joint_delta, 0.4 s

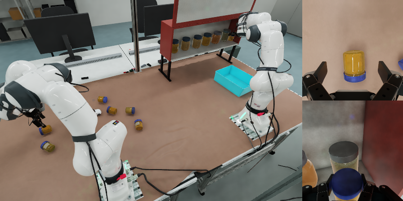R joints -16 34 -19 -86 97 161 -94, 747 -975 325, 86 -23 -46, -27 -96 -3, 56. L joints 35 31 1 -104 -14 129 130, 525 860 94, 2 -19 -98, -100 -8 0, 88. Camera -399 491 950, 66 -31 -69, -42 -91 1

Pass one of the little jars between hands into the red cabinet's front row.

R503521490520482497511460 L498500500498501503498499
